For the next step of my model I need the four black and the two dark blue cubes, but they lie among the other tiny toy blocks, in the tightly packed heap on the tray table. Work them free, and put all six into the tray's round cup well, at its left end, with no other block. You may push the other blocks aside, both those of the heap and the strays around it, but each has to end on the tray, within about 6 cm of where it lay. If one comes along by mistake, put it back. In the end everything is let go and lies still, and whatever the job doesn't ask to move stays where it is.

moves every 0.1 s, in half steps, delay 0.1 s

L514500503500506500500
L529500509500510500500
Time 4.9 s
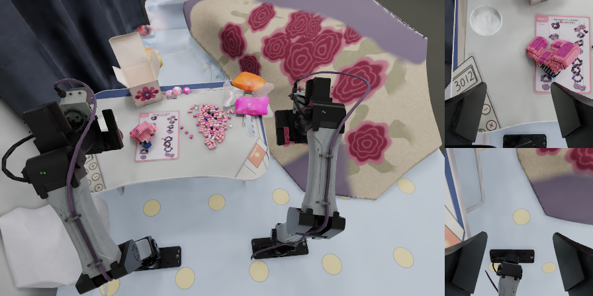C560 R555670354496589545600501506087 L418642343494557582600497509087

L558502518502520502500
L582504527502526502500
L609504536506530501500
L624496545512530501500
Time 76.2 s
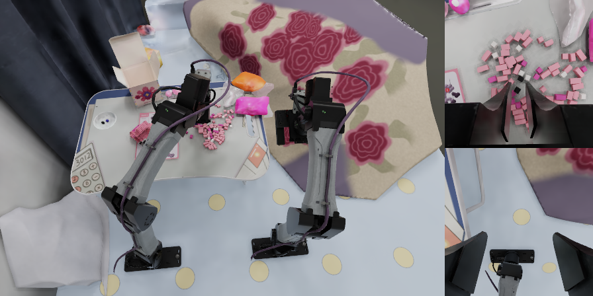C560 R555670354496589545600501506087 L483667380512565575599499485019

L495536487489500505500
L497522490492500501500
L497520492492502501500
L499520490492502501500
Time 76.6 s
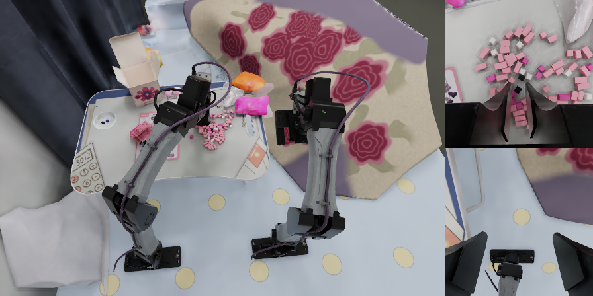C560 R555670354496589545600501506087 L483670380511567573599500485019

L497518492494500501500
L497518492494500501500
L497518492494500501500
L497514492
L497512492
L497512492
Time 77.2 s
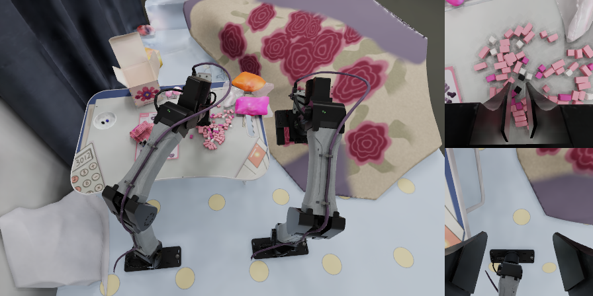C560 R555670354496589545600501506087 L483670380511567573599500485019

L497512492494500501500
L497512492494502501500
L497512492494502501500
L497508494
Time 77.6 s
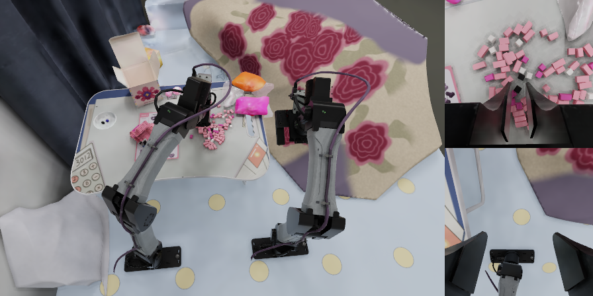C560 R555670354496589545600501506087 L483671379512568572599500485019

L498500498
hold
hold
hold
L498498498500500502489
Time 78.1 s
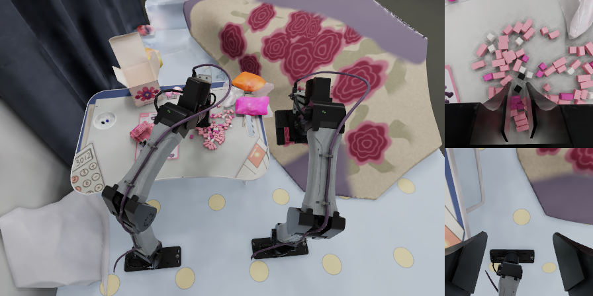C560 R555670354496589545600501506087 L483672379512568572599499484019

L498498498500500502489
L498498500500498502494
L496498500
L496498500
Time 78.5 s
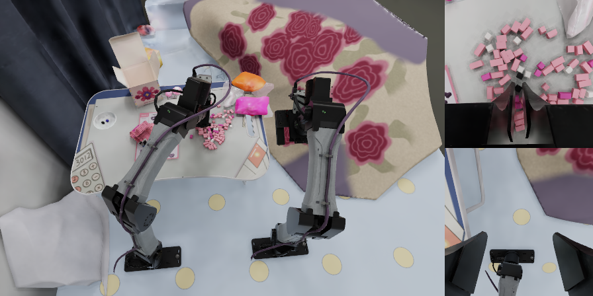C560 R555670354496589545600501506087 L483672379513569571599499483009

hold
L499486506504498500500
L501472508508498497500
L503458512513498495500
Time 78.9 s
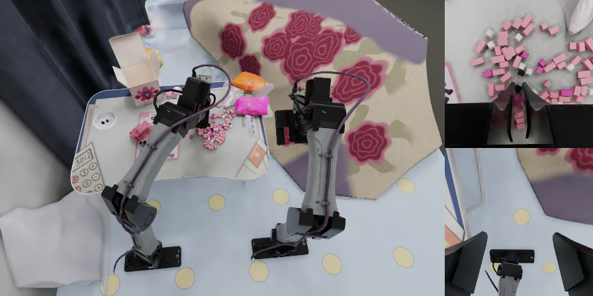C560 R555670354496589545600501506087 L482672378512570570599499484009

L508442519519498492500
L510424523525498489500
L511414525530498485500
L499414524532496487500
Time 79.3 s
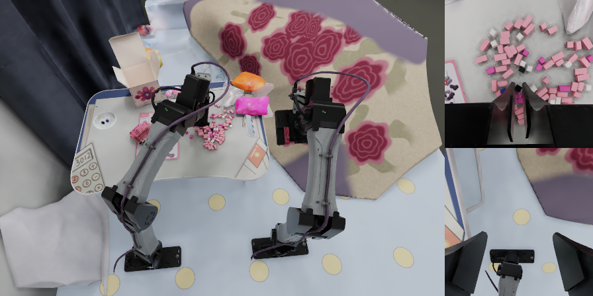C560 R555670354496589545600501506087 L482667377513568572599499484009

L488416523531494489500
L461410522533490491500
L439394524537486494500
L428388518539486494500
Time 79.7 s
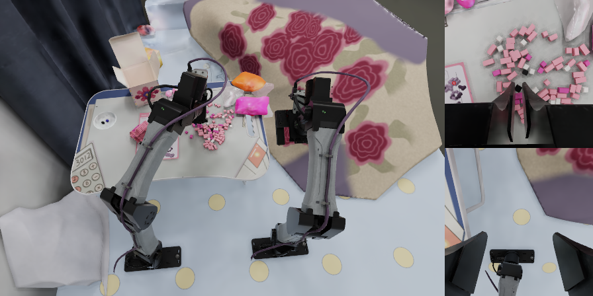C560 R555670354496589545600501506087 L480665379511567573599499487009

L430384513539488494500
L443392504537492494500
L455402503535494494500
L474414503531498495500
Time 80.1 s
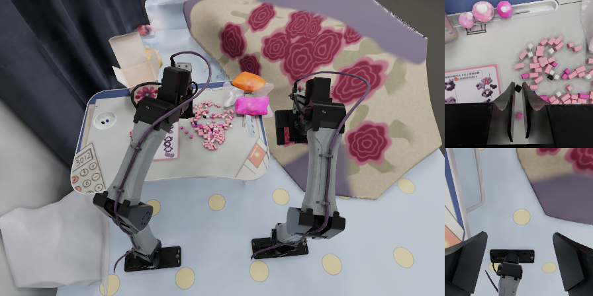C560 R555670354496589545600501506087 L468659381504563578600500494009

L487424505529500495500
L495428506527500495500
L497428506527500493500
L497428506527500493500
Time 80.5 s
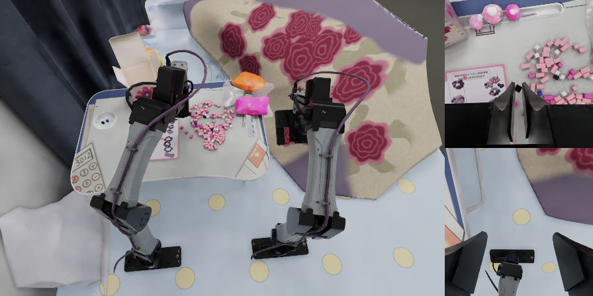C560 R555670354496589545600501506087 L467658380504562578600501494009

L497430506527500493500
L497434506527500493500
L499440508525500493500
L501456512519500494500
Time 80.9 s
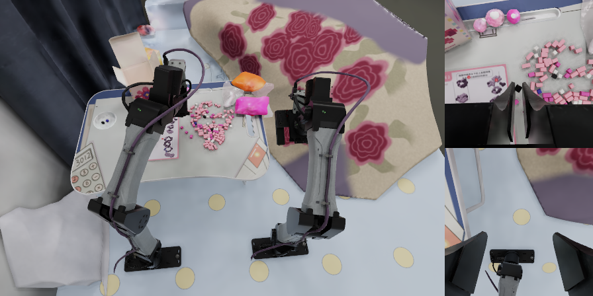C560 R555670354496589545600501506087 L466653379505558581600500494009

L502480516510500497500
L504498517
L505506513
L505510511
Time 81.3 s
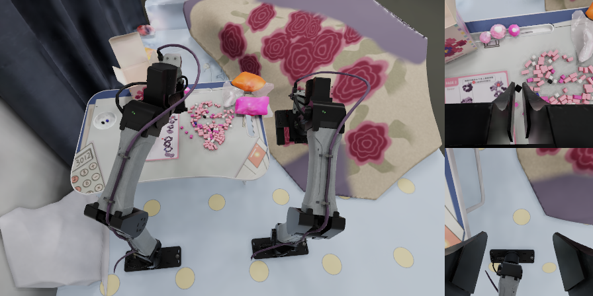C560 R555670354496589545600501506087 L466648380506551586600498494009

L503512508
L503514506
L503514506
L504514504
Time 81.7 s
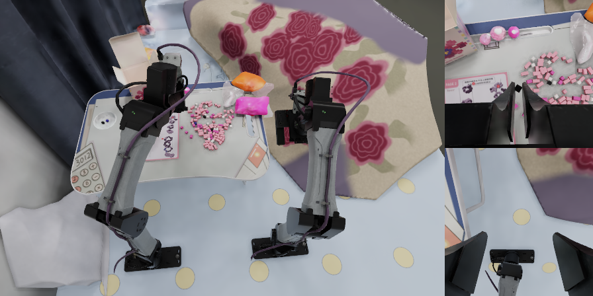C560 R555670354496589545600501506087 L466648381506551586600498494009

L502510502
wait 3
L484498498500496500500
L470494499502494500500
L438488499502488500500
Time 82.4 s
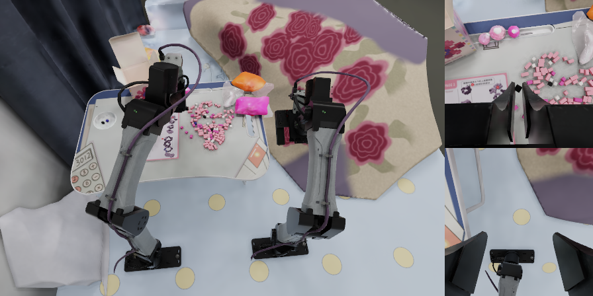C560 R555670354496589545600501506087 L466649382505552585600499495009

L414484497504486500500
L384482494504482500500
L367480488504480500500
L359484483504480498500
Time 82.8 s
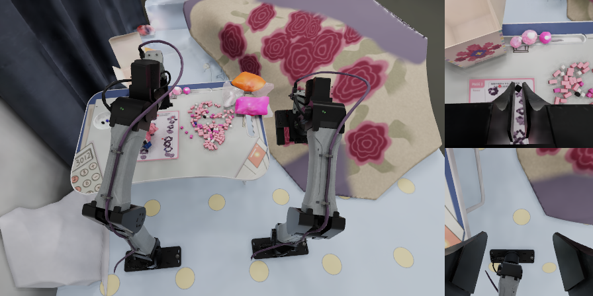C560 R555670354496589545600501506087 L449649384493552585600500508009

L361492481502482498500
L371510484498486496500
L376522489494488495500
L386546494489490493500
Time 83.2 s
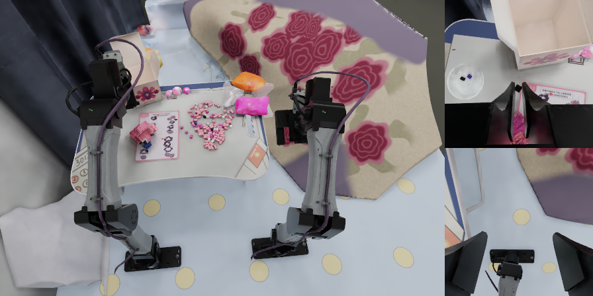C560 R555670354496589545600501506087 L421649384479553582597500525009

L393568501483492492500
L418596511477498490500
L440618518471502487500
L472616515471506485500
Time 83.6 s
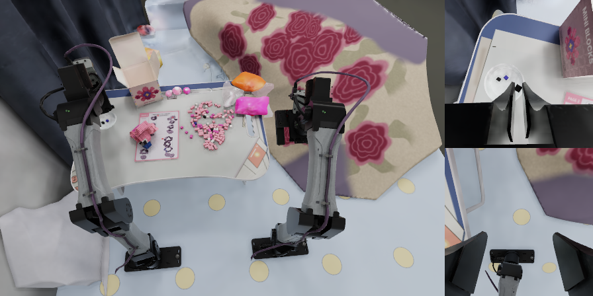C560 R555670354496589545600501506087 L401657382471559575593500535009

L491600511477508486500
L503576506483508488500
L510560505487508491500
L510540505491506493500
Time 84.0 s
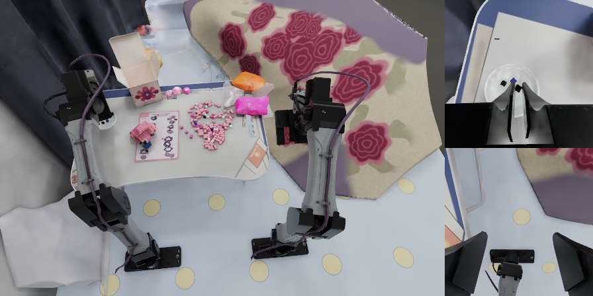C560 R555670354496589545600501506087 L397670383474569568594500535009

L510532505493506493500
L510526503495506493500
L512522501495506493500
L512520501497506494507
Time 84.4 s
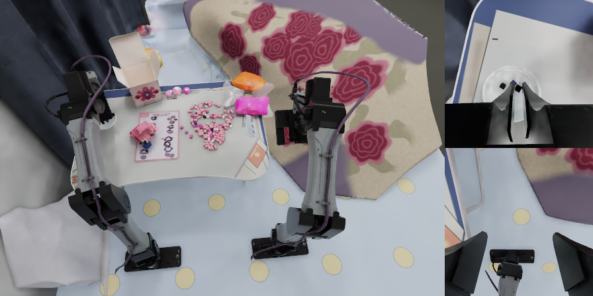C560 R555670354496589545600501506087 L397672384475570567594500535009

L512520501497506494507
L510520501497504494506
L506514499
L504508500
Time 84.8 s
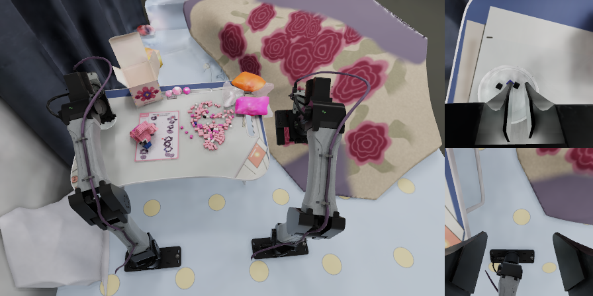C560 R555670354496589545600501506087 L398674384478571567594499533016

L500504500
hold
hold
hold
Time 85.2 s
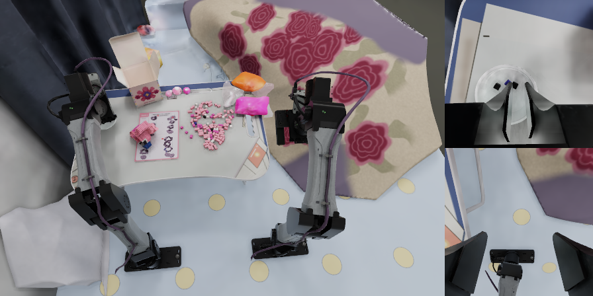C560 R555670354496589545600501506087 L398675384479572567595498533016

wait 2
L500484498504500502500
L502468498508500503500
L515436496515504506500
L527404495525510509500
L563370493533524510524
L594344488541538512524
L626340483541550510514
L653354484540560506500
